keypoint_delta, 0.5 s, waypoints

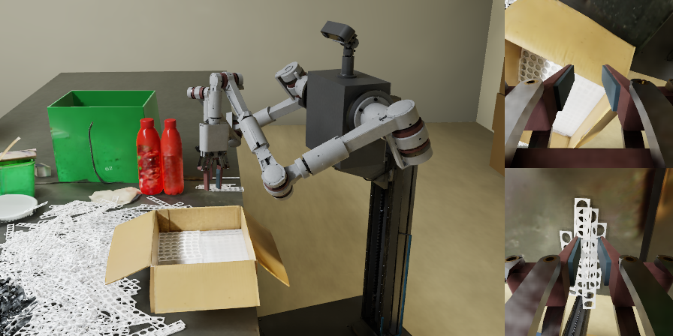R -165 793 2088, 0 98 -19, -1 19 98, 20. L -120 650 1628, -4 99 -13, 82 11 57, 34. Camera 839, 0 34 94, 100 0 0

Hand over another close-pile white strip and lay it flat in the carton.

R499500497500500504500499495 L506462560507489427481485466
